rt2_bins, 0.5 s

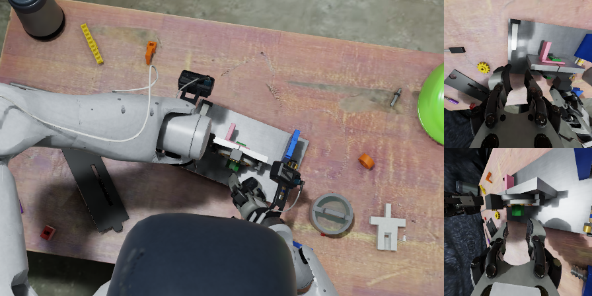R 300 -34 92, 66 46 -60, -17 -68 -71, 38. L 384 73 129, 18 -4 -98, -12 -99 2, 25. Camera 181 -15 1303, 15 2 -99, 15 -99 0

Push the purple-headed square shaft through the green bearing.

0 128 128 128 128 128 128 178 110 173 120 126 142 145 202
